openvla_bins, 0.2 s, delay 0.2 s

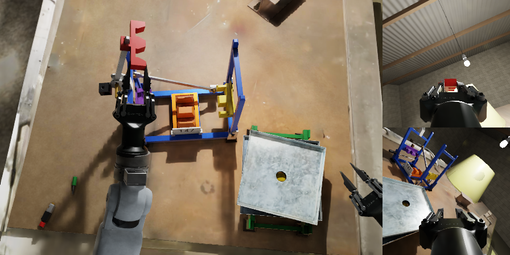R 406 111 941, -42 -71 56, 57 -69 -45, 31. L -114 -128 774, 9 -99 -15, 95 4 30, 32. Camera 1149, 0 -32 -95

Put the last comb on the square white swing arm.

128 128 128 128 128 128 77 110 128 124 129 156 119 0
